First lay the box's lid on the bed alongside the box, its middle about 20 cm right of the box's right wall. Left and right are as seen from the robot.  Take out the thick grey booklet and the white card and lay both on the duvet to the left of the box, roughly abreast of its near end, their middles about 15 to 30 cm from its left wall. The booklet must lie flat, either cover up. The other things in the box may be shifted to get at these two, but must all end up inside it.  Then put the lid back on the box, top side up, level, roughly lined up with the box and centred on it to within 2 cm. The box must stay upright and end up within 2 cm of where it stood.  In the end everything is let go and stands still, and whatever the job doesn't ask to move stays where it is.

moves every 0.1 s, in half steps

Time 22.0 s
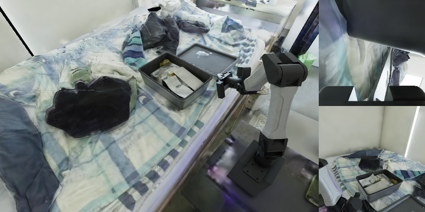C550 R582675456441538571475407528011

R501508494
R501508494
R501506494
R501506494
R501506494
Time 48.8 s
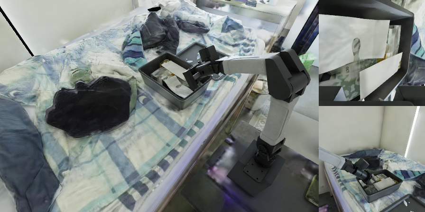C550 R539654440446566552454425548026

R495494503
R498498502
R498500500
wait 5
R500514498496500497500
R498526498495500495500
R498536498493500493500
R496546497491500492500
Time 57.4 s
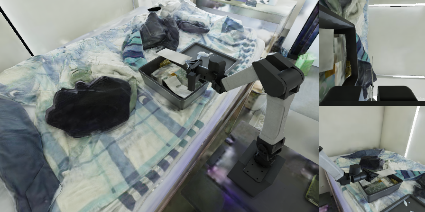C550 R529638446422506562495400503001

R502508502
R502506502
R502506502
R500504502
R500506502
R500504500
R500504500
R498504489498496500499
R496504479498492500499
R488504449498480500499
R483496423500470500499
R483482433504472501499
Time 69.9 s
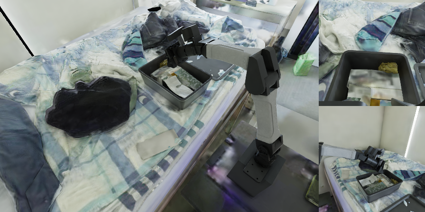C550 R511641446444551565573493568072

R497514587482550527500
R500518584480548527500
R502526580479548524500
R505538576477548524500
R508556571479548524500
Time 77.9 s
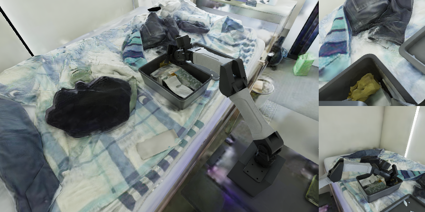C550 R509664475464552577592535519072

R482510498499486506500
R482514500501488506500
R482516500501490504500
R482516500502492502500
R482516498502492502500
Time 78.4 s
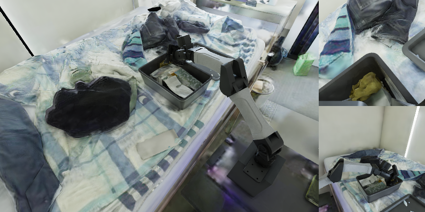C550 R508664475460552575590537522072

R482516498502492502500
R477514493502486500500
R474512489502482500500
R474512489502482500500
R472508486502480500500
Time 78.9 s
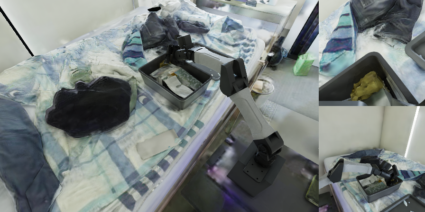C550 R508664474457552574589537526072

R471506482502480500500
R467502479502476500500
R466500475502474502500
R466500477502476502500
R467500479502482502500
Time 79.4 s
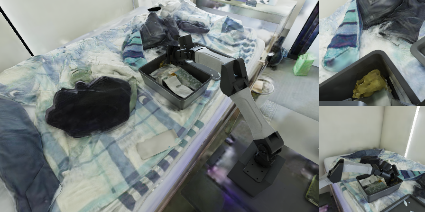C550 R507664473451552570587537533072

R471500482502486502500
R471500482502488502500
R471500484502488502500
R471500484502488502500
R474500485500490502500
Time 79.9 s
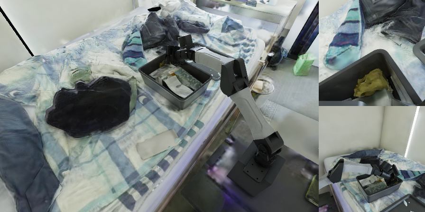C550 R506665472449552569586537535072

R480500490500494502500
R482498490
R483498493
R485498493
R485498493
R485496493
R487496495
R487498495
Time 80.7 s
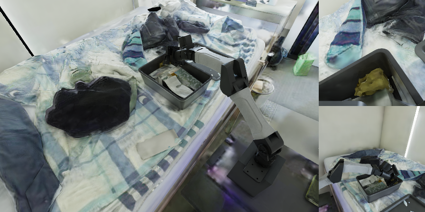C550 R506665472449552568586537537073

R487498493
R489496494
R489498494
R491498494
R491498494
R491498494
R493498495
R493498495
R493498495
R493498495
R493498495
R495498495
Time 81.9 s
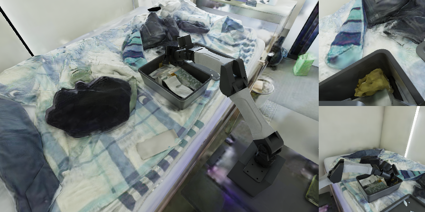C550 R505665472448551568585537537074

R497498495
hold
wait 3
R496486491505488497500
R489470482509478494500
R489472482509478494500
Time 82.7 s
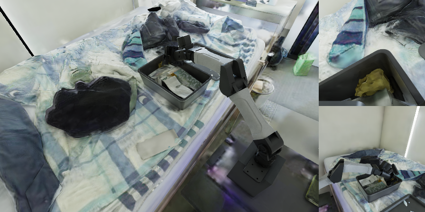C550 R504665471447551568585536539074

R491472484509480496500
R493470486506486499500
R494470487504488499500
R494470489504490501500
R496470489504490501500
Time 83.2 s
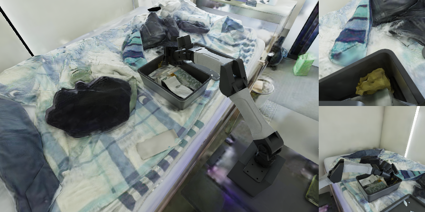C550 R504665471445551566583534544074

R496472489504492501500
R498472491504494501500
R499474494
R502482498
R507498504
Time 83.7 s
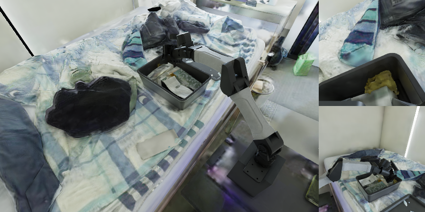C550 R501659468441548564580534549074

R513512507
R515518509496506497500
R515518509496506497500
R515516509496506497500
R513516509496506497500
R513516509496506497500
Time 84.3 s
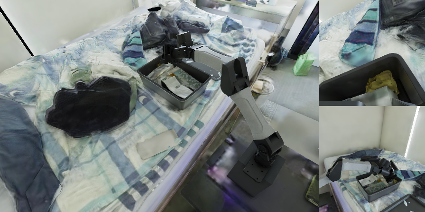C550 R501659468440548564580534549074

R511514508498506498500
R508512510
R506510509
R504510509
R504508509
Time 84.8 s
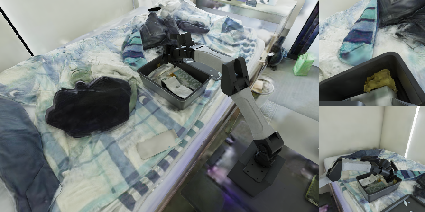C550 R502660468442550564581534547074

R504508509
R498486500509492496500
R490460490518482493500
R484434478527470489500
R477410471533462488500
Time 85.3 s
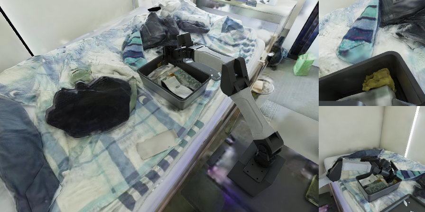C550 R503661468441551563581529552074

R477406471530466494500
R477400473525472499500
R476400477522478504500
R477406481519482508500
R481420484515486507500
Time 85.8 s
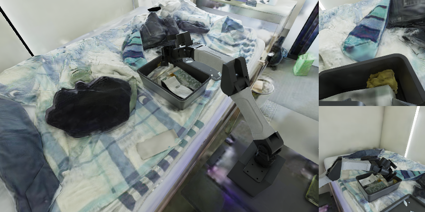C550 R502659466439550561577522560074

R482432486513488507500
R482438486511488504500
R484442487511488504500
R484448487509488504500
R484454487509488504500
R484458487507488504500
R484458489507488504500
R484458489507488504500
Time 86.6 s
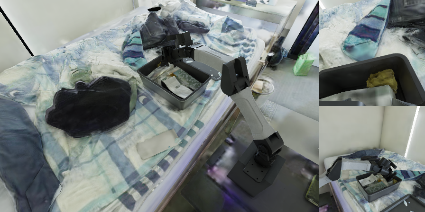C550 R502659466439551561577521560074

R484458489507488504500
R484458489509488504500
R484458489509488504500
R484458489507490505500
R484460491507492505500
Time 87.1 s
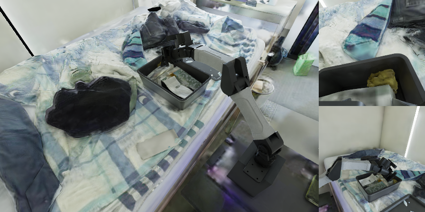C550 R502659466438551560576519562074

R484460491507492507500
R485460491505494507500
R485462491505494507500
R487464493505496507500
R490472498505498505500
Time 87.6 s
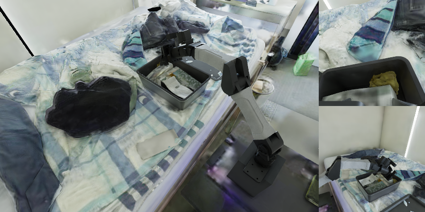C550 R501655464435549558573520565074

R494486501
R499502506
R528520532503514495500
R555528554502522492500
R564528560504524491500
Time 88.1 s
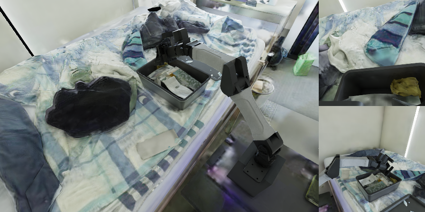C550 R495651459428546553567523571074

R549528549502520492500
R522526525502512492500
R497526504499504494500
R482524490
R482524488
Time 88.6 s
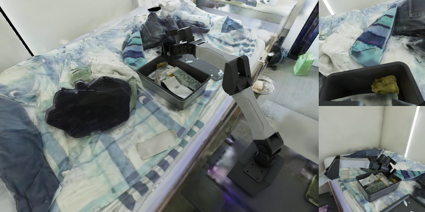C550 R501652465434546560573520565074

R491518494
R502508502
R505500505
R507496505
R507496504
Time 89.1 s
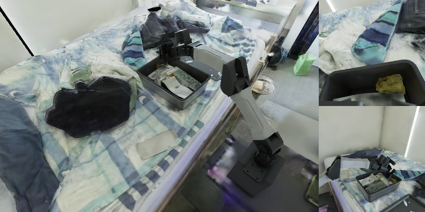C550 R498654463434547558572521566074

R507498504
R506498501
R504498501
hold
hold
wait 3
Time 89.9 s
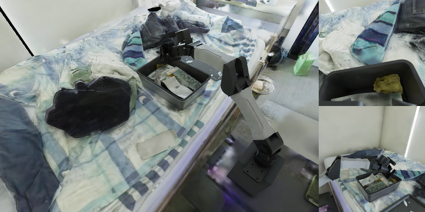C550 R499654464434548558573520566074

hold
R503500505500510500500
R508500512500522500500
R514502521500536502500
R521502529499548504500
R522498531501554506500
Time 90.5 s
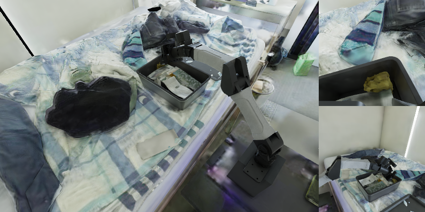C550 R503657468445550567583519553074

R520488533503556507500
R518486534506554509500
R519492538506552509500
R517500540508544510500
R515508540508534510500
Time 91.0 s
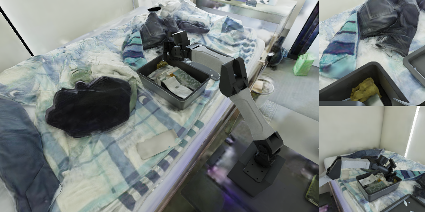C550 R507656474466547581594519528074

R511520529507524507500
R506520522505516505500
R505514517503510505500
R503514515503506505500
R501516515503504505500
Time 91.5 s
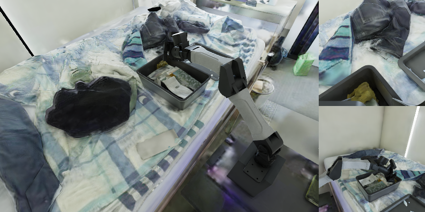C550 R508657476471545584595520523074

R503516515503504505500
R506516513
R507518514
R510520512
R509520514
R511520514
R511520516
R513520517
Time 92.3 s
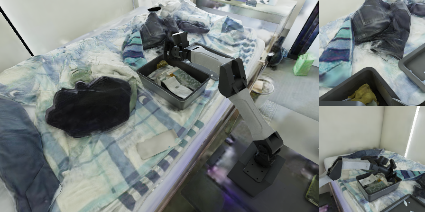C550 R508656477470544585595520523074

R515520517
R517520520
R517520520
R518520520
R518520520
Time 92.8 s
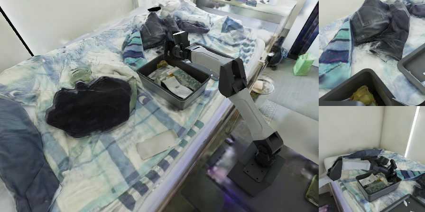C550 R509656478471543585595521522074

R513522515
R504522509
R499518506
R495514503
R493514503
R495514503
R495512503
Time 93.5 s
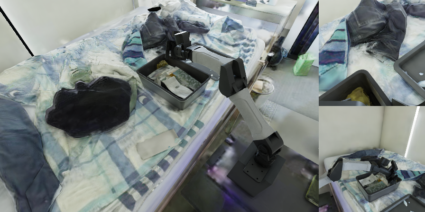C550 R511657479472543586596521521074

R496512501
R496512501
R496510499
R498510500
R498508498
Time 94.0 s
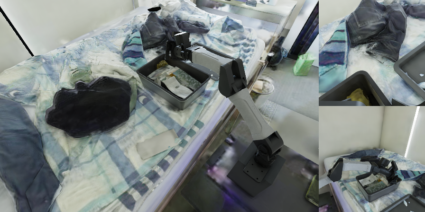C550 R511658480472542586596521521074

R499508496
R499506496
R499508496
R499508496
R499506496
R499506496
R499506496
R499506496
R499494496500500502500
R501480496502500502500
R503452495505498503500
R506424491507498504500
